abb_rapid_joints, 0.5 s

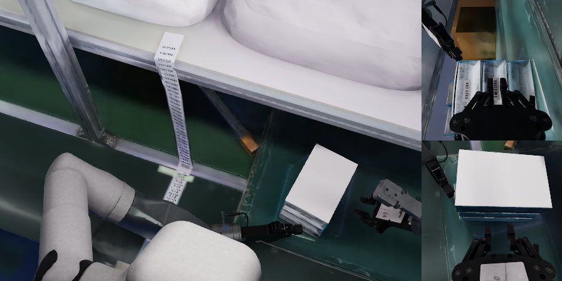R joints 85 79 -97 -96 46 1 58, 411 -241 153, 19 71 -67, 98 -12 15, 23. L joints -53 30 116 -98 31 21 35, 333 -122 63, 46 -89 0, -1 0 -100, 10. Camera -62 -63 1279, 40 16 -90, 38 -93 0
T_ROB_R: MoveAbsJ [84.6,79.1,-97.0,-95.9,45.7,0.9,57.9], vmax, fine, tool0;
T_ROB_R: g_MoveTo 23.4;
T_ROB_L: MoveAbsJ [-52.9,30.5,115.7,-97.7,30.8,21.1,35.0], vmax, fine, tool0;
T_ROB_L: g_MoveTo 9.8;

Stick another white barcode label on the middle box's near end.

T_ROB_R: g_MoveTo 24.0;
T_ROB_L: MoveAbsJ [-53.4,30.0,115.2,-96.7,30.2,20.2,34.8], vmax, fine, tool0;
T_ROB_L: g_MoveTo 0.0;
